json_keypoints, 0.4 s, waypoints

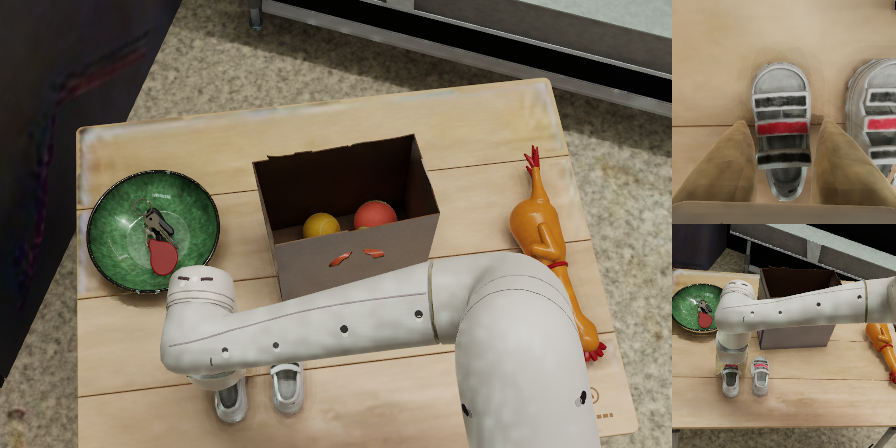R 504 148 25, 0 0 -100, -8 -100 0, 67. Camera 199 44 1253, 38 -7 -92, -18 -98 0
{"arm": {"points": [503.3, 148.1, 145.5, 507.2, 191.9, 25.5, 500.2, 104.7, 25.4]}}

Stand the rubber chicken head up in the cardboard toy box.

{"arm": {"points": [503.6, 147.6, 155.9, 507.6, 191.0, 36.0, 500.5, 104.5, 35.9]}}
